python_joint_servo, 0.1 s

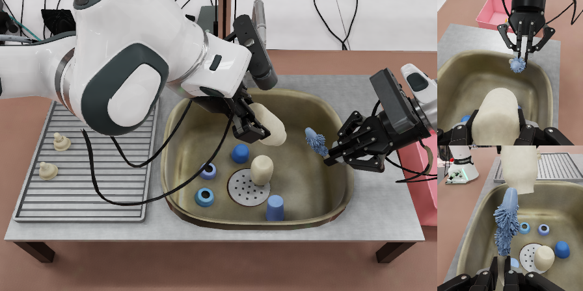R joints 38 -14 -16 -144 60 127 -112, 380 -205 274, -10 75 -65, 99 10 -3, 12. L joints -12 6 -44 -113 -17 148 35, 393 -57 368, 13 -56 -82, -97 -23 0, 52. Camera -1 7 873, 56 1 -83, 2 -100 0
right.servo_j([0.670, -0.241, -0.284, -2.517, 1.048, 2.211, -1.963])
right.gripper.move(0.012)
left.servo_j([-0.210, 0.106, -0.759, -1.974, -0.296, 2.583, 0.609])
left.gripper.move(0.052)

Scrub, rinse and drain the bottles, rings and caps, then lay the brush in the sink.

right.servo_j([0.735, -0.110, -0.275, -2.436, 1.125, 2.203, -2.330])
right.gripper.move(0.000)
left.servo_j([-0.199, 0.109, -0.771, -1.962, -0.321, 2.583, 0.636])
left.gripper.move(0.012)
